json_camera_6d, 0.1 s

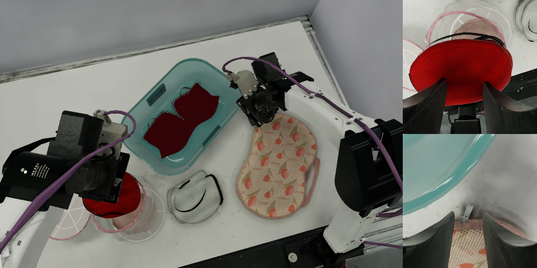R 171 -47 821, -22 12 97, 72 -65 25, 34. L -209 125 593, 5 14 99, 98 20 -8, 44. Camera 792, 0 -33 -94
{"right": {"position": [0.171, -0.047, 0.821], "rotation": [-0.664, -0.746, -0.053, 0.715, -0.654, 0.245], "gripper": 0.034}, "left": {"position": [-0.209, 0.125, 0.593], "rotation": [0.210, -0.970, 0.126, 0.976, 0.201, -0.077], "gripper": 0.044}}

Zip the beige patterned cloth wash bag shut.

{"right": {"position": [0.168, -0.048, 0.836], "rotation": [-0.654, -0.755, -0.052, 0.728, -0.646, 0.231], "gripper": 0.019}, "left": {"position": [-0.214, 0.137, 0.583], "rotation": [0.214, -0.958, 0.190, 0.977, 0.205, -0.063], "gripper": 0.000}}
